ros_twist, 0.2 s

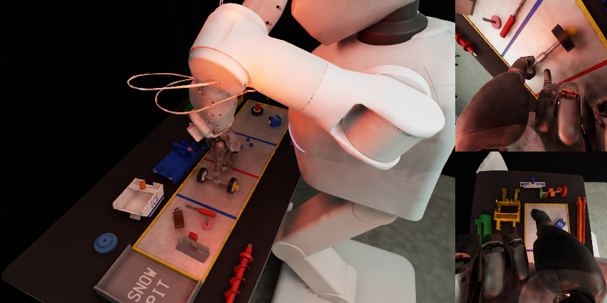R 434 -283 202, 6 -85 -52, -76 -38 53, 47, tips -57 -65 199, -55 -124 200, -28 -77 96, -8 -81 90, 9 -89 81. L 360 74 64, 20 42 -88, -7 -89 -44, 30, tips -53 73 195, -51 112 195, -29 79 95, -10 81 92, 9 88 82. Camera 94 682 765, 27 -68 -68, -93 -36 0

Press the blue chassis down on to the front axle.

right_twist: {linear: {x: 0.000, y: 0.000, z: 0.000}, angular: {x: 0.00, y: 0.00, z: 0.00}}
right_gripper: {position: 0.047}
right_thumb: {thumb_x: 0.000, thumb_y: 0.000, thumb_z: 0.000}
right_index: {index_x: 0.000, index_y: 0.000, index_z: 0.000}
right_middle: {middle_x: 0.000, middle_y: 0.000, middle_z: 0.000}
right_ring: {ring_x: 0.000, ring_y: 0.000, ring_z: 0.000}
right_little: {little_x: 0.000, little_y: 0.000, little_z: 0.000}
left_twist: {linear: {x: 0.033, y: 0.002, z: 0.082}, angular: {x: 0.00, y: 0.00, z: 0.00}}
left_gripper: {position: 0.039}
left_thumb: {thumb_x: -0.006, thumb_y: -0.013, thumb_z: 0.004}
left_index: {index_x: -0.006, index_y: 0.014, index_z: 0.004}
left_middle: {middle_x: 0.000, middle_y: 0.000, middle_z: 0.000}
left_ring: {ring_x: 0.000, ring_y: 0.000, ring_z: 0.000}
left_little: {little_x: 0.000, little_y: 0.000, little_z: 0.000}
